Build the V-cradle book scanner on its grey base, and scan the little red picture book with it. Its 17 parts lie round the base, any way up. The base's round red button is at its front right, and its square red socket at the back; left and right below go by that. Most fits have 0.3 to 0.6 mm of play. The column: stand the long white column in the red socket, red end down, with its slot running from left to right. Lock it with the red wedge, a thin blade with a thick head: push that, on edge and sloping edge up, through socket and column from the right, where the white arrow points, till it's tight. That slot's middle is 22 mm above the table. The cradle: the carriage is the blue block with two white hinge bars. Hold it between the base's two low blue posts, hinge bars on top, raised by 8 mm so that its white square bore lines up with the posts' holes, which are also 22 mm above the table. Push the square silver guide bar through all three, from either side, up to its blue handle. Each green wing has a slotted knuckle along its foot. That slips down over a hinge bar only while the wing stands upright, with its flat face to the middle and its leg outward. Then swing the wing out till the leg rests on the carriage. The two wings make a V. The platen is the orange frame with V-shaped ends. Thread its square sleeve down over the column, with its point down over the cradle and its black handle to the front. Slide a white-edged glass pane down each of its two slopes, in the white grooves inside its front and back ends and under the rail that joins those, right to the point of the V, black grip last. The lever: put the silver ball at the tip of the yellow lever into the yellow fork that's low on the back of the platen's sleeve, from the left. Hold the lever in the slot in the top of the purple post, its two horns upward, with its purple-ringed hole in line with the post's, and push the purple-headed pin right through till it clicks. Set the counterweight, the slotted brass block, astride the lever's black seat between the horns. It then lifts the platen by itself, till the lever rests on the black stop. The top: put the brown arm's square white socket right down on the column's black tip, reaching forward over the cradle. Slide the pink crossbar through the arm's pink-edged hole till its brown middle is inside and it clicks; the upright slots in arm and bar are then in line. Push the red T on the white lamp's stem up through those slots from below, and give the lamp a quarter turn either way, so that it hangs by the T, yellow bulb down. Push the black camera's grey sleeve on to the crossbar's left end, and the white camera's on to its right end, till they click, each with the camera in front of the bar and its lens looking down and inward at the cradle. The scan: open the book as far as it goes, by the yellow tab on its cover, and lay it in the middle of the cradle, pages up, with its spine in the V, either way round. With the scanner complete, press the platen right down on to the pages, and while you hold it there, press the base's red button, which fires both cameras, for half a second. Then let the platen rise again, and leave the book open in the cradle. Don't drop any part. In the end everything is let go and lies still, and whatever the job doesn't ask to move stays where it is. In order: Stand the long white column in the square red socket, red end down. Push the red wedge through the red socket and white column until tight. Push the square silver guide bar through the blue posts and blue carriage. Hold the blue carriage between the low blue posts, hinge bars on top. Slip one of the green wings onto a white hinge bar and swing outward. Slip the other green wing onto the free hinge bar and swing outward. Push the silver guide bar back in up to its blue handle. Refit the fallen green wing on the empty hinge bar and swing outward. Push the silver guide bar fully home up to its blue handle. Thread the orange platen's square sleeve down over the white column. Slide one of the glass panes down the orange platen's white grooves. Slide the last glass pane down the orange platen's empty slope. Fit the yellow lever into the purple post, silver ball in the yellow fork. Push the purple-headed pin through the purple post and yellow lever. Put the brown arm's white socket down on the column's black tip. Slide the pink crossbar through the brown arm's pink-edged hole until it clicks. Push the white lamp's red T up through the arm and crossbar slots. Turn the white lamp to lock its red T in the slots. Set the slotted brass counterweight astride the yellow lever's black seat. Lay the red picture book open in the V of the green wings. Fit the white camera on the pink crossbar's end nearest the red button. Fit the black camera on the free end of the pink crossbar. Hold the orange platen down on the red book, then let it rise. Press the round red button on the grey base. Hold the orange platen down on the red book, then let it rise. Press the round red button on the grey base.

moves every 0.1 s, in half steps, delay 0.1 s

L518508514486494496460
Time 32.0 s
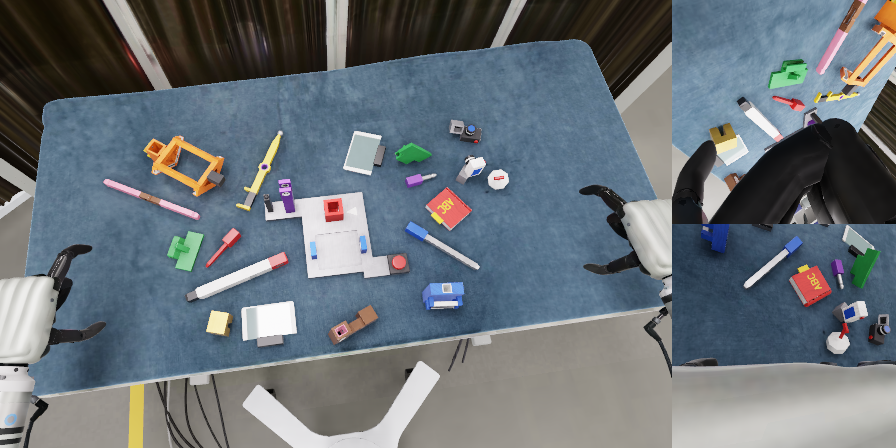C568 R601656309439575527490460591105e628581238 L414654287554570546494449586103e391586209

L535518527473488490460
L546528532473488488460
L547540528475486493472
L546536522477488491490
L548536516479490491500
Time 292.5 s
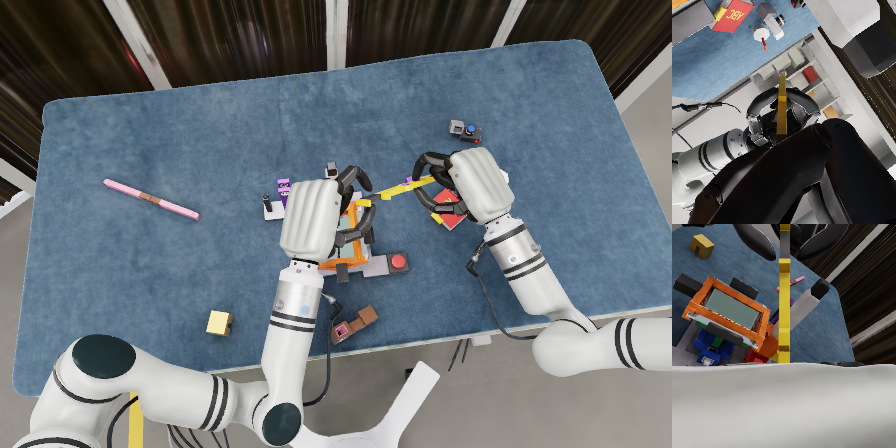C568 R533648326408539508483443580007e609605262 L515638316591524535484443581018e440615256

hold
L500500500500500500481
L500500500500500500481
hold
hold
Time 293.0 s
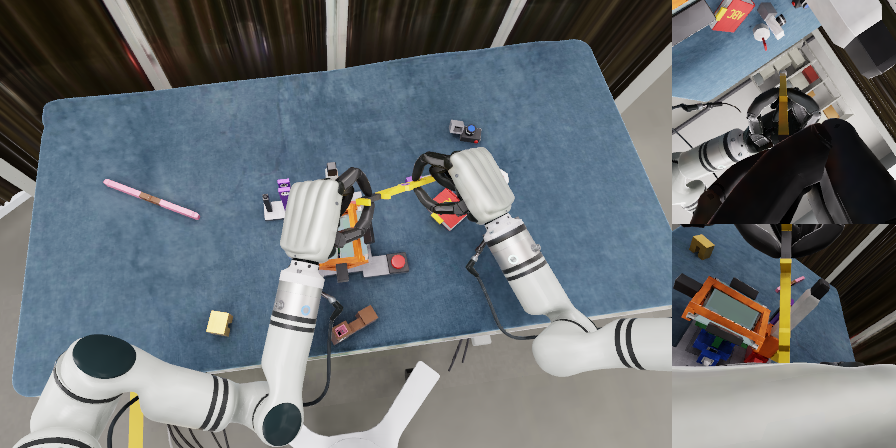C568 R533648326408538508483443580007e609605262 L515638316591524535484443581007e440615256

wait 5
R500500500500500500520
R500500500500500500520
R500500500500500500508
hold
hold
hold
R514494500
R526490499
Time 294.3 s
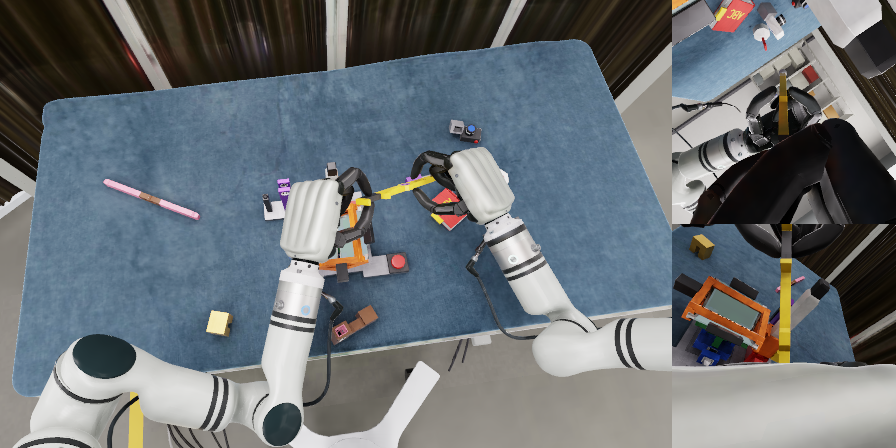C568 R533648326408538508483443580014e609605262 L515638316591524535484443581007e440615256

R524492501
R518492498
R519490496
R520492499
R518494500
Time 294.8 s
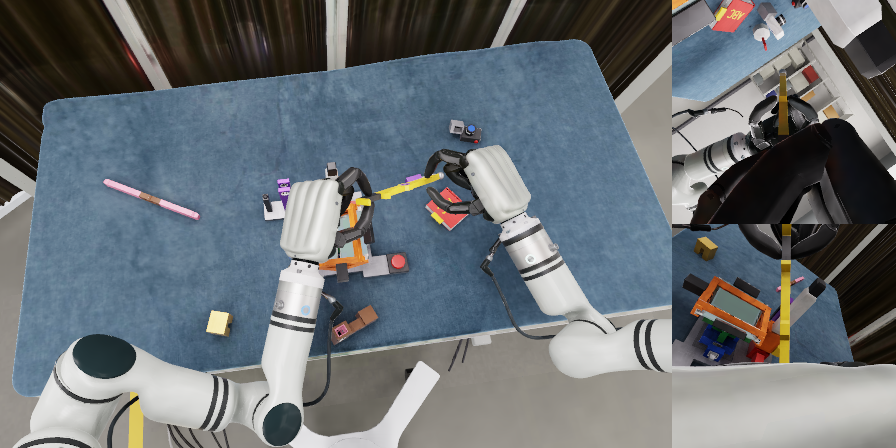C568 R538646326408538508483443580014e612602260 L515638316591524535484443581007e440615256

R514494500
R514492498
R514492498
R512496500
R506498501
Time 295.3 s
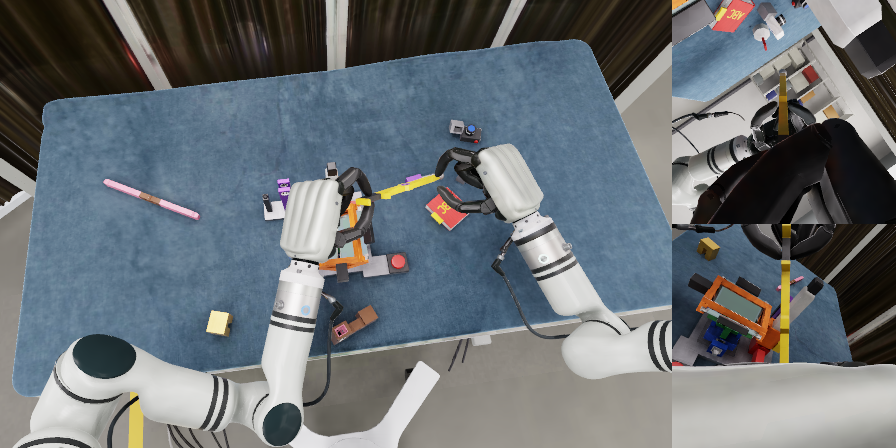C568 R541645325408538508483443580014e614599260 L515638316591524535484443581007e440615256

hold
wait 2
R531496498498506488500
R557494497497512477500
R571494495495514477500 L487490506498502498499
R572498491495512477500 L474478513497504496499
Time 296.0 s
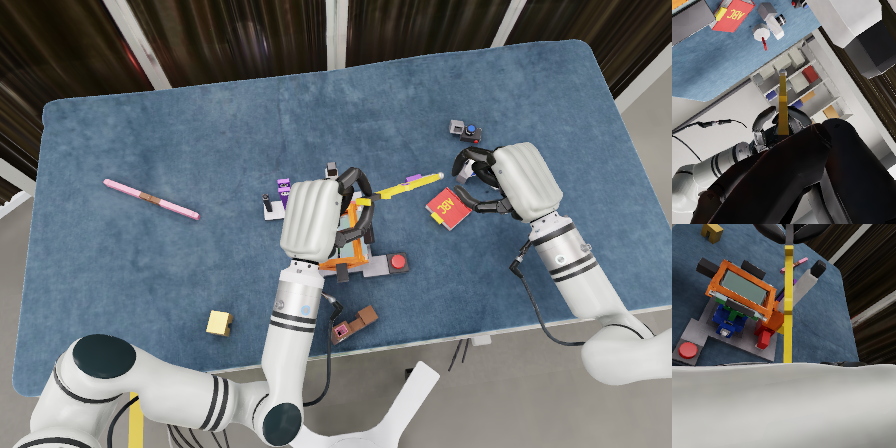C568 R547644325412546512482445581014e617595258 L515638316591524535484443581007e440615256

R570500491497510479500 L467474518499504496499
R570502489497508477500 L460472527497504496499
R570504489495508475500 L451470534493504495499e449442520
R566504488495508477500 L449470536492504497499e450440516
R564502490497510477500 L449478536492504499499
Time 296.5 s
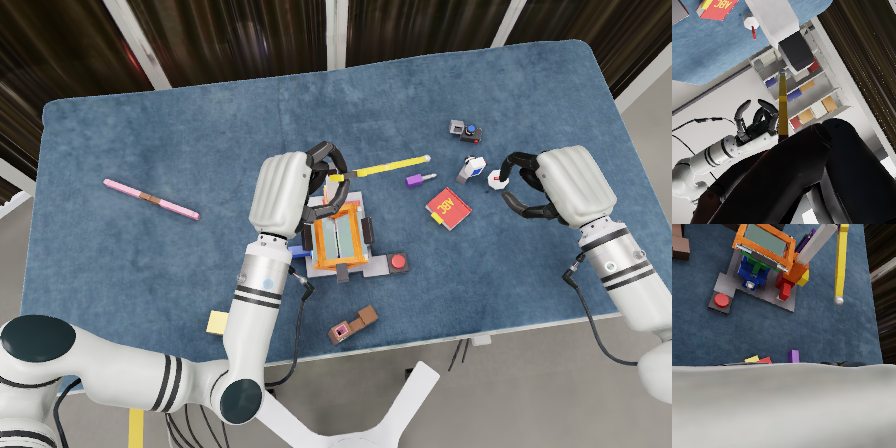C568 R567644323426565517478452585014e623581253 L505630322593520530485448584007e429604259

R566504490497510475500 L443486537488502496499
R562504490497510477500 L437488538486500496499
R555502495497512477500 L437500532482500496499
R551502499497512479500 L434512530480498497499
R545500498498512482500 L436516526480498497499
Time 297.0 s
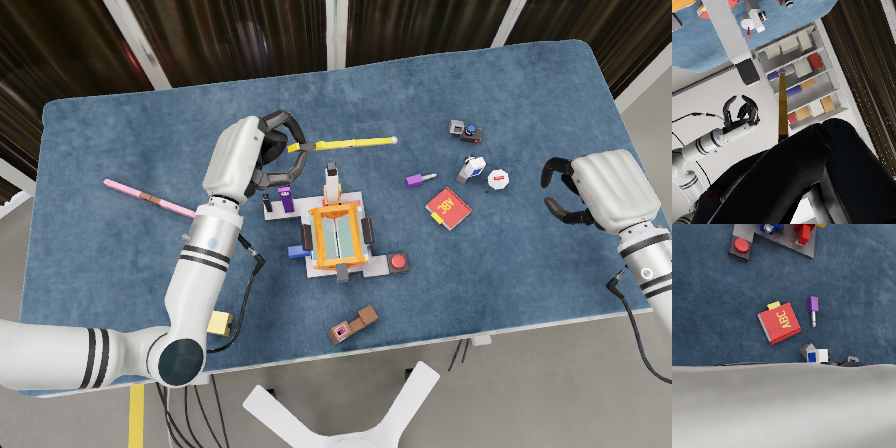C568 R582645321444580522477459588014e625573249 L491628330595519525484460590007e416590259

R527500497499508490500 L437522520478498497499
R504498499 L436532514476498499499
L436536510478498501499
L439542502478500501499
L442544496478502501499
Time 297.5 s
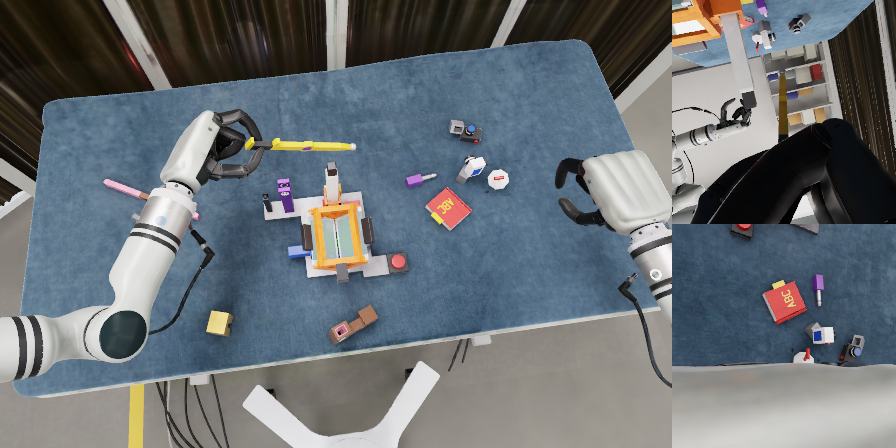C568 R587645321450583524479461590014e625571248 L475635334595521522482480596007e409580255

L448542495481502504499
L468526496490502503499
L477524493490502503499
L479526491488504502499
L477524491488504502499
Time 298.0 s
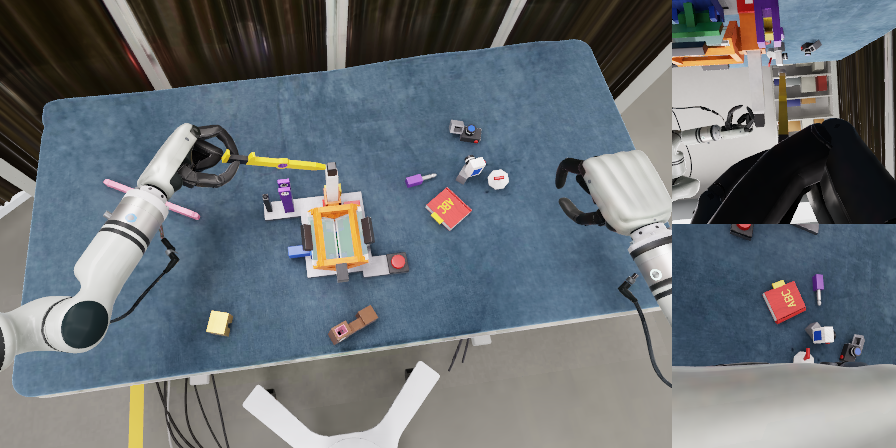C568 R587645321450583524479461590014e625571248 L466643333596524518484493598007e405575252

L481520491490504503499
L485516494492502501499
L488512496
L494514497
L498516498
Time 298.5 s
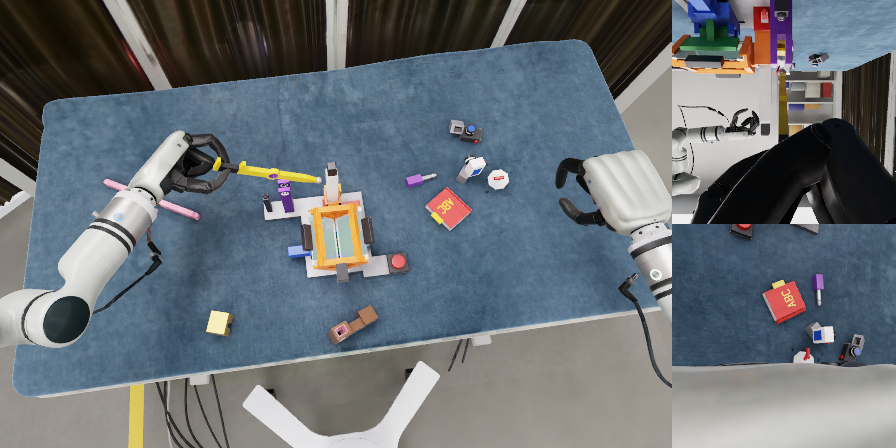C568 R587645321450583524479461590014e625571248 L462647332596525514485500599007e404574250

L502518496
L500516498
L500510500
L500504500
hold
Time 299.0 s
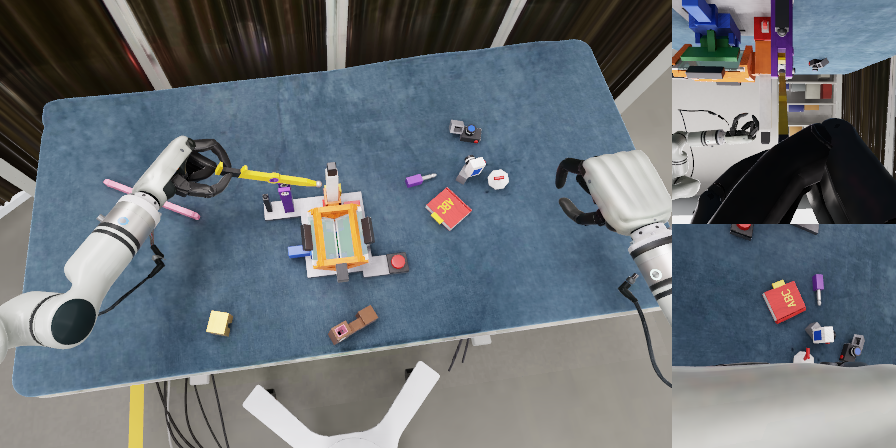C568 R587645321450583524479461590014e625571248 L462650332596526514485500599007e404577251

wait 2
L500504498
L500508498500502502499
L500510498
L500510500
L502510498
L500512498
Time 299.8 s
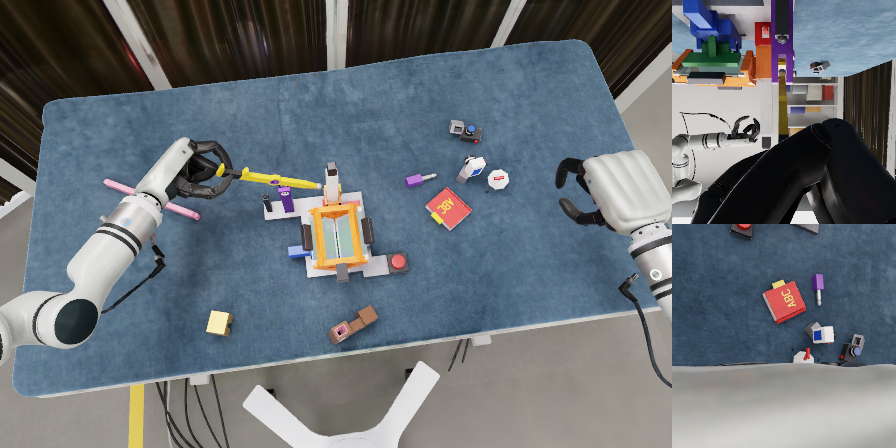C568 R587645321450583524479461590014e625571248 L462651332596526513486500599007e405578251

L500512500
L500510500
L502512500
L500516498
L500514498
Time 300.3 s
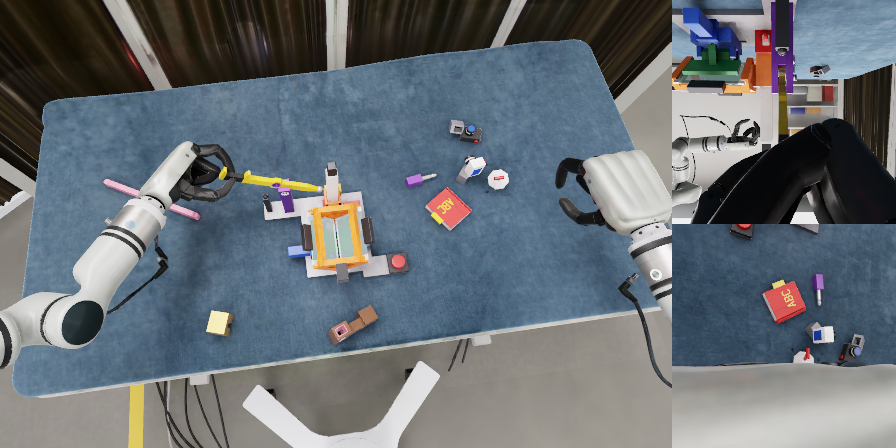C568 R587645321450583524479461590015e625571248 L463654332596526513486500599007e405580251

L500512500
L502514500
L502512500
L504508501502500496499
L506504503503500492499
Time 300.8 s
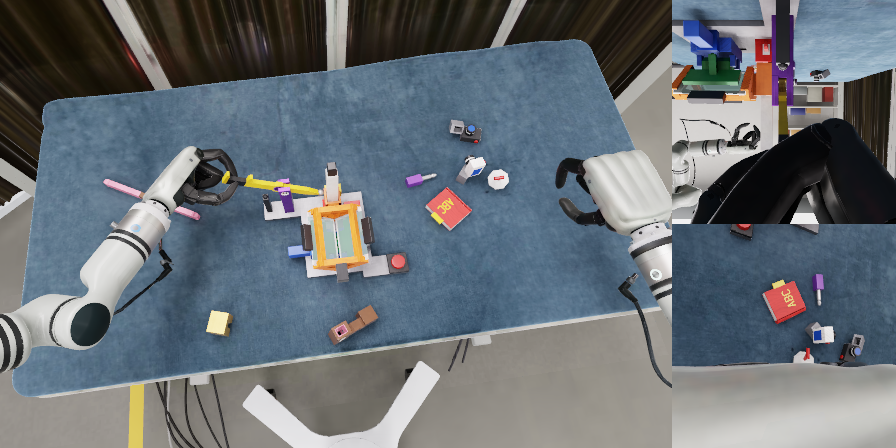C568 R587645321450583524479461590015e625571248 L463657332596526513486500599007e406584251

L506506503501500492499
L506508503501500492499
L506508501503500492499
L506508501503500492499
L506506501
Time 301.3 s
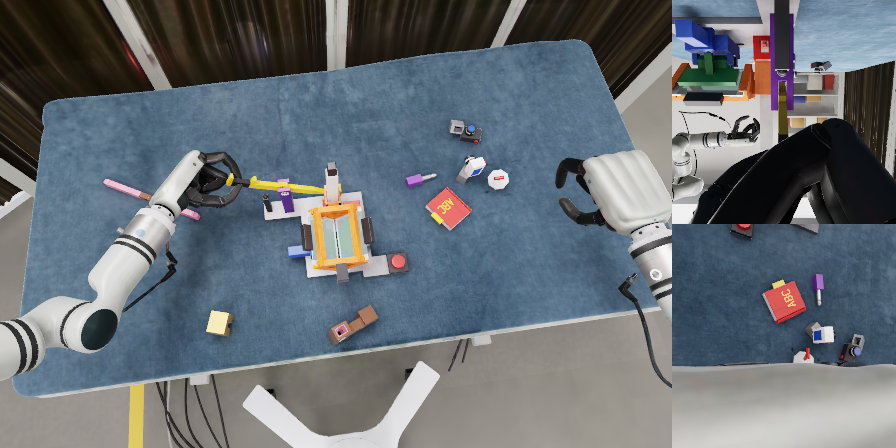C568 R587645321450583524479461590015e625571248 L464660332597519513486500599007e407589251

L504504501
hold
hold
hold
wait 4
R485508524499502494514
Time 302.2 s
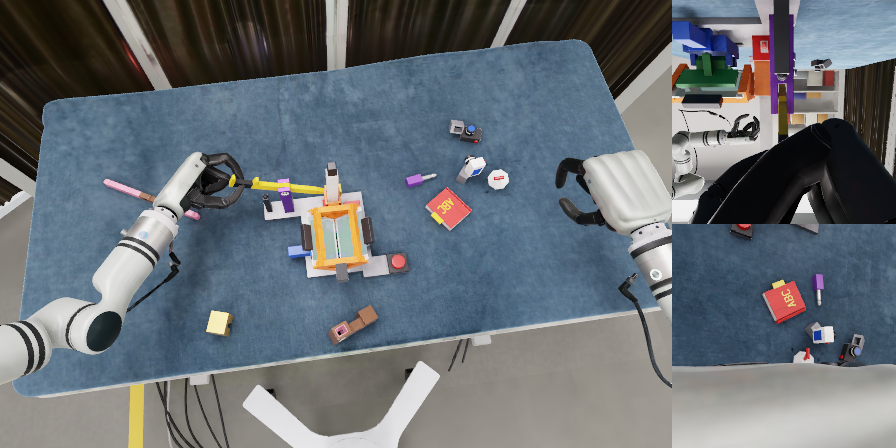C568 R587645321450583524479461590015e624571249 L465661332598517514486499599007e408591250

R471516549500502486514
R448528546496498487508
R445542537492500487500
R443548533491500489500
R457528519495498495500
